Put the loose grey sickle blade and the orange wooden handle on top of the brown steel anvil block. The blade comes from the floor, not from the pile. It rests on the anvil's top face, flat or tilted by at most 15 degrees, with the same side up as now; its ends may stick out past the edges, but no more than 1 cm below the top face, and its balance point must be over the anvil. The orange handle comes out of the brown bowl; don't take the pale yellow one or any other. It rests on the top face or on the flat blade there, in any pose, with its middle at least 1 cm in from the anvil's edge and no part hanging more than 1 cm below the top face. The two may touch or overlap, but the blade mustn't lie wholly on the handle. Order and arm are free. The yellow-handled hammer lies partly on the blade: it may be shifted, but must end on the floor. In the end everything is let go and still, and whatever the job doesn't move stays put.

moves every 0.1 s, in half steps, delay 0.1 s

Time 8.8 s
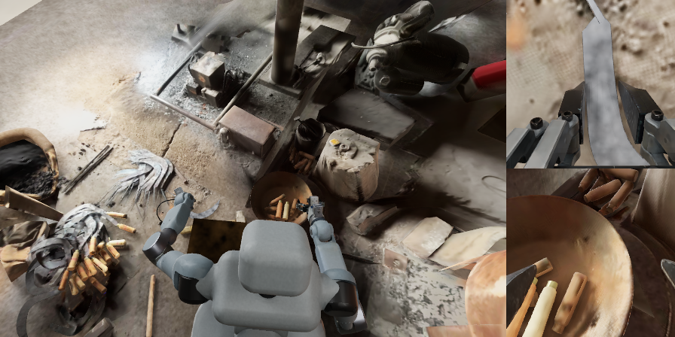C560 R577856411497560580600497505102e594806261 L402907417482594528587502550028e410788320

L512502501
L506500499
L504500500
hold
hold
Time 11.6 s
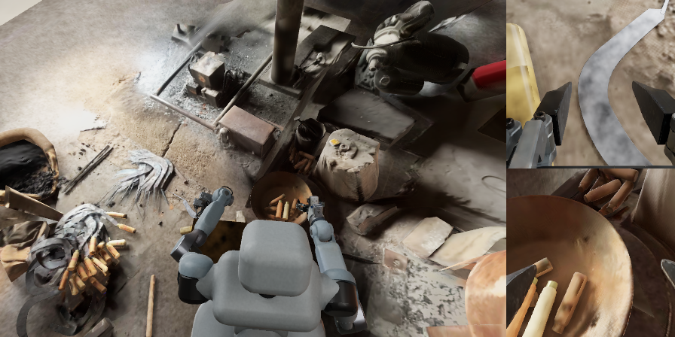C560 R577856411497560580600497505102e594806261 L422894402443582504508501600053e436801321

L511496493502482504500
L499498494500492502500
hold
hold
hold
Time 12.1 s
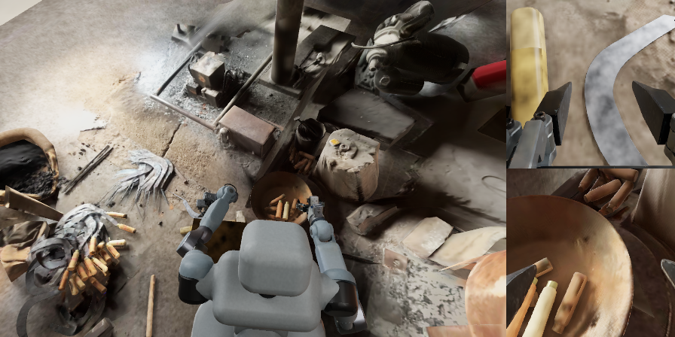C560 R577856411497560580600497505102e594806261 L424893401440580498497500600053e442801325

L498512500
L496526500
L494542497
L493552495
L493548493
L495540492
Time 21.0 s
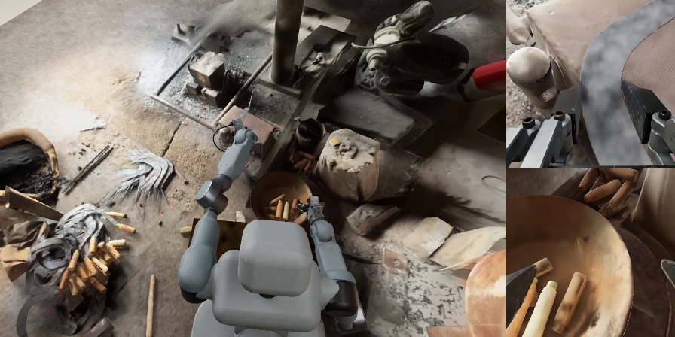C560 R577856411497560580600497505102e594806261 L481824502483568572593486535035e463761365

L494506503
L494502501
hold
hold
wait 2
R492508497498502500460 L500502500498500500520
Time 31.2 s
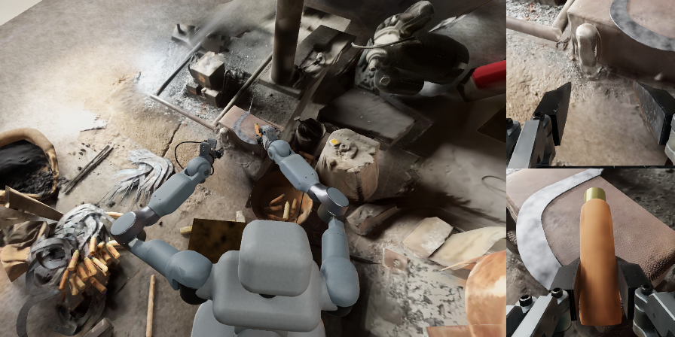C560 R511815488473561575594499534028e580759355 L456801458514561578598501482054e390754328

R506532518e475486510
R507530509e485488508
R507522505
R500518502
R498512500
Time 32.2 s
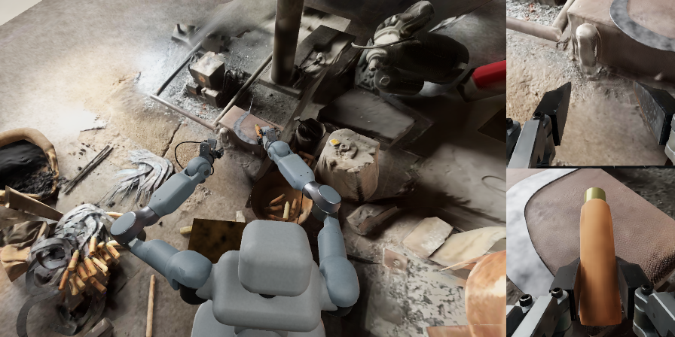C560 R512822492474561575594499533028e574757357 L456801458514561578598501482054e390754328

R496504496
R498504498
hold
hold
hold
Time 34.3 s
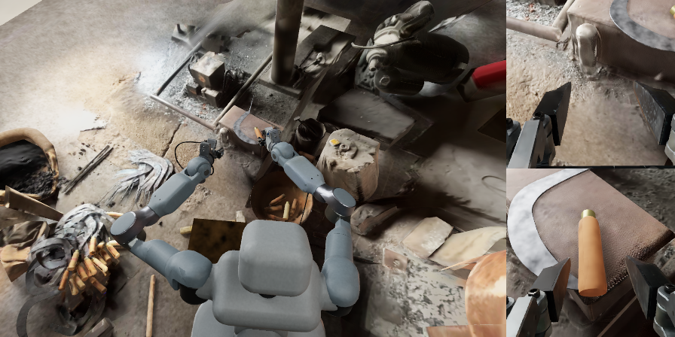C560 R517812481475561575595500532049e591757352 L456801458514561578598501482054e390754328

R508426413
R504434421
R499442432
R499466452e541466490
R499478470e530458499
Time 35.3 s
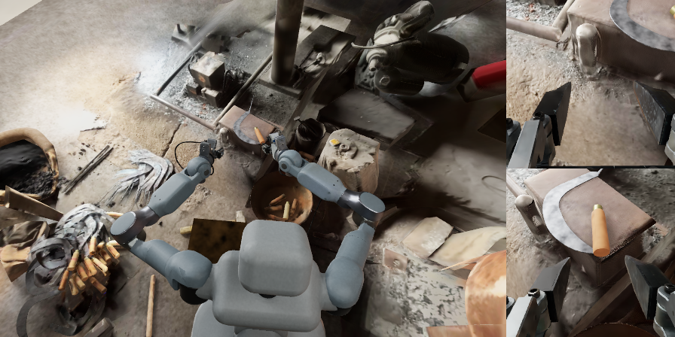C560 R520797462474561575594499534049e610749347 L456801458514561578598501482054e390754328

hold
hold
hold
hold
hold
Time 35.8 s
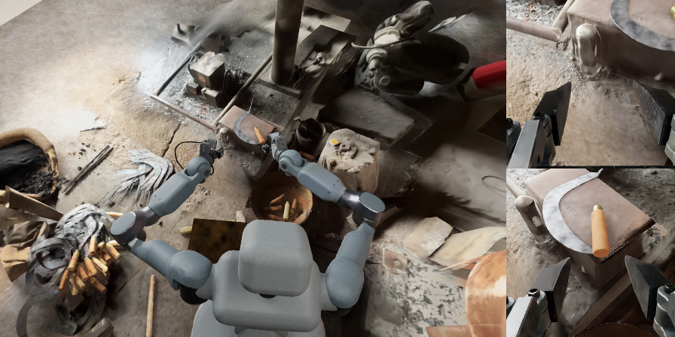C560 R520797462474561575594499534049e610749347 L456801458514561578598501482054e390754328

hold
hold
hold
hold
hold
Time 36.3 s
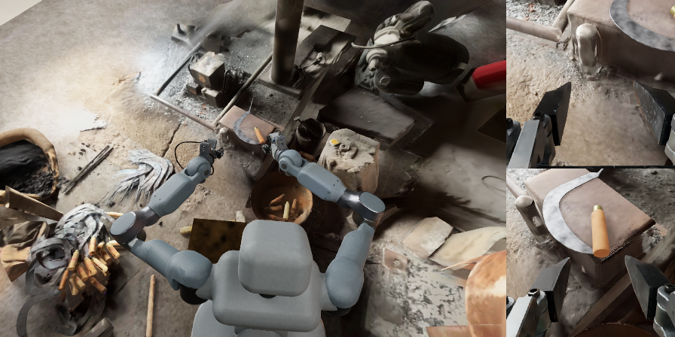C560 R520797462474561575594499534049e610749347 L456801458514561578598501482054e390754328

done
